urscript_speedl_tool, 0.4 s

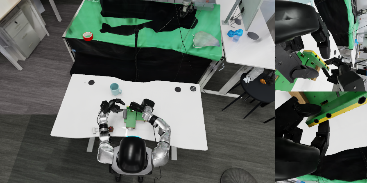R 52 1129 520, -33 94 0, 7 2 100, 14, tips -8 74 129, -7 98 127, -48 45 63. L -86 1058 494, 97 7 -22, -23 8 -97, 31, tips 5 -69 132, 6 -104 130, -40 -46 63. Camera 1255, 1 86 51, 100 -2 0

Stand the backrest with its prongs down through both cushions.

speedl(in_tool([-0.008, -0.004, 0.007, 0.00, 0.00, 0.00]), a=5) # right
rq_move(255) # right
set_thumb([0.000, 0.000, 0.000]) # right
set_index([0.000, 0.000, 0.000]) # right
set_middle([0.000, 0.000, 0.000]) # right
speedl(in_tool([0.000, 0.000, 0.000, 0.00, 0.00, 0.00]), a=5) # left
rq_move(160) # left
set_thumb([0.000, 0.000, 0.000]) # left
set_index([0.000, 0.000, 0.000]) # left
set_middle([0.000, 0.000, 0.000]) # left
